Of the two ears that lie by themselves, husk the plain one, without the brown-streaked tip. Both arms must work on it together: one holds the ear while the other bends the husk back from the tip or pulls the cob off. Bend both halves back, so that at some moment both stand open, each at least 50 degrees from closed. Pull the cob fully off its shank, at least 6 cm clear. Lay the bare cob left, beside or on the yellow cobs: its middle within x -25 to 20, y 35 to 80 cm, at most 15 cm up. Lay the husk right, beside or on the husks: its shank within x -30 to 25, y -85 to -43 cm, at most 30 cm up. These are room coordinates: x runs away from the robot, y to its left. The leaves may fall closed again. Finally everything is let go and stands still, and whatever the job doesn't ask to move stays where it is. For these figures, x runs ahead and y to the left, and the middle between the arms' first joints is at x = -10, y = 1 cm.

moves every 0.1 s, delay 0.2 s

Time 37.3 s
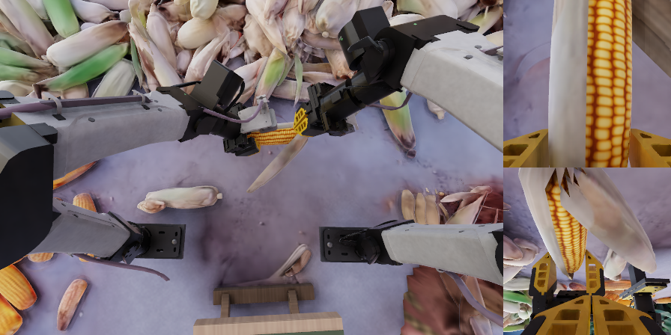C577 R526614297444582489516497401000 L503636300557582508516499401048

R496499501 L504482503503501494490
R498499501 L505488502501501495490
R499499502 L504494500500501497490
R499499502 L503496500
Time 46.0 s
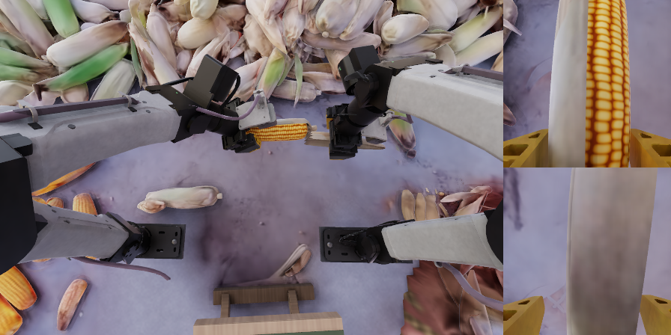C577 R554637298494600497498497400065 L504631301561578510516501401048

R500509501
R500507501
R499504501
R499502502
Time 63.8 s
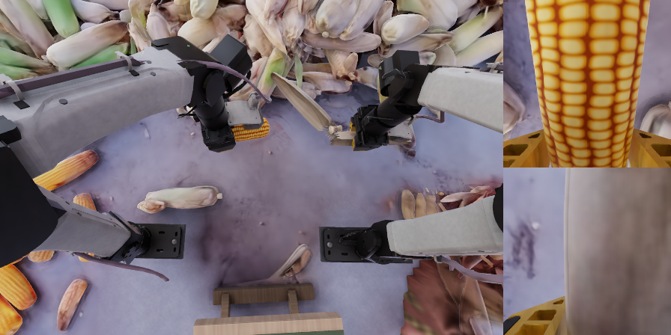C577 R572642301494600498503498400024 L481629299504600503524502403048

R534495495500480497490 L460505493499484499490
R538493494500479497490 L459505492500484499490
R534494495500481497490 L463505492499485499490
R535494493500480497490 L464506491499485499490
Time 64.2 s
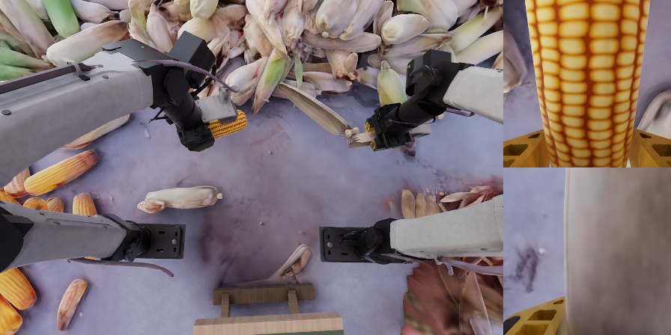C577 R583641301495600499518500402024 L468628299505600505540502409048

R536495491499479497490 L463507490499484499490
R536495491498481498490 L465507489499485499490
R536495491498481498490 L465506489499485499490
R537495491499480498490 L465507489499484499490
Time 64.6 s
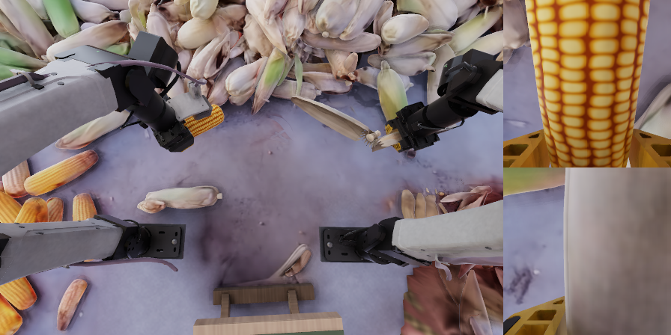C577 R596639299498600501533501406024 L455627299505600507556503417048

R535495491499482498490 L467508488499485499490
R535495490498482498490 L468508487499485499490
R536495490498482498490 L467508487499485499490
R534496490498484498490 L470509487499486499490
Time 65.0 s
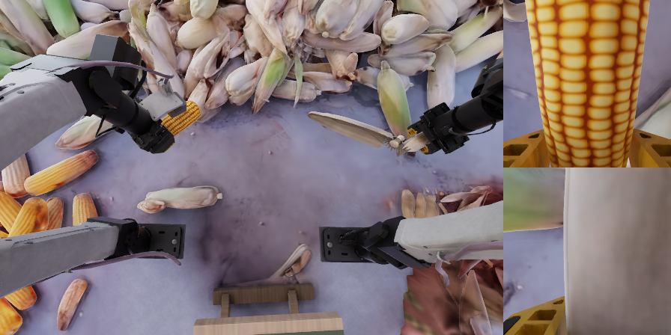C577 R609637298499600501546501411024 L443627298505599509570503428048

R535496489498485499490 L470510486498486499490
R535497489498485499490 L470511485498485499490
R533498490499486499490 L472511485498486499490
R533500489499487499490 L473513484499486499490
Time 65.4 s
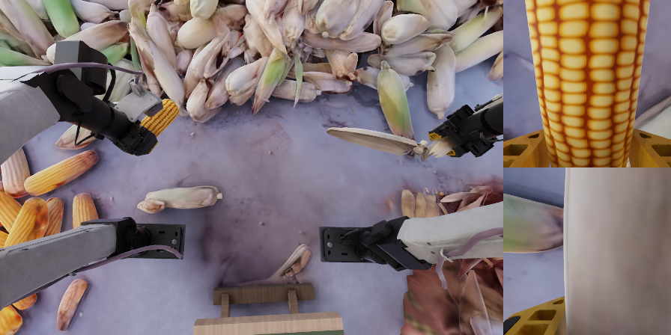C577 R622635295501600502557501418024 L432627296504599511582503442048

R534501488498487500490 L472514484499486499490
R532503488498489501490 L475514483498487499490
R531508488498489501490 L475518482498487498490
R531513488499490501490 L474522482498487498490
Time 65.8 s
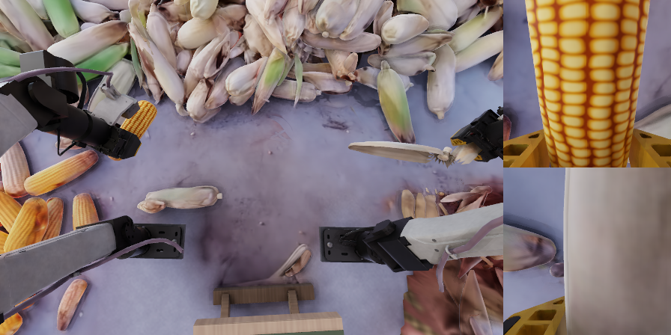C577 R635635292503600502565500424024 L421629293502599512591503459048

R527515489499491501490 L477522482498488498490
R521522490499493501490 L481530481497489498490
R518528494499494500490 L484540480497489497490
R515530494499495501490 L487544477495489497490
